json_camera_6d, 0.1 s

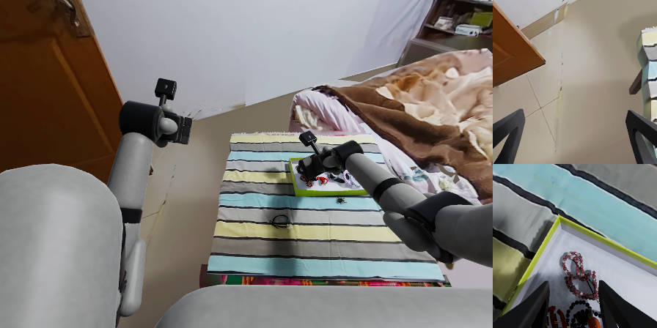R 204 15 857, -30 19 93, 87 -36 35, 42. L -215 -99 666, -12 -10 99, 98 17 14, 89. Base. Camera 659, 1 -69 -72
{"right": {"position": [0.204, 0.015, 0.857], "rotation": [-0.398, -0.916, 0.055, 0.866, -0.355, 0.353], "gripper": 0.042}, "left": {"position": [-0.215, -0.099, 0.666], "rotation": [0.183, -0.980, -0.076, 0.975, 0.172, 0.139], "gripper": 0.089}, "base": [0.000, 0.000, 0.000]}

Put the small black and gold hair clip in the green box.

{"right": {"position": [0.202, 0.016, 0.857], "rotation": [-0.397, -0.916, 0.055, 0.865, -0.354, 0.355], "gripper": 0.043}, "left": {"position": [-0.215, -0.099, 0.666], "rotation": [0.184, -0.980, -0.076, 0.975, 0.173, 0.139], "gripper": 0.089}, "base": [0.000, 0.000, 0.000]}
